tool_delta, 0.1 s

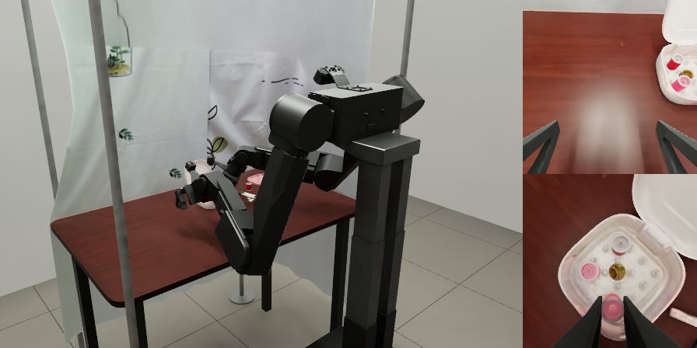R -154 650 1588, -53 85 3, 8 1 100, 20. L -236 614 1417, -49 64 59, 77 0 64, 97. Camera 699, 0 34 94, 100 0 0

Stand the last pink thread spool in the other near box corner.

R502503497499500500489 L500500500500500500503
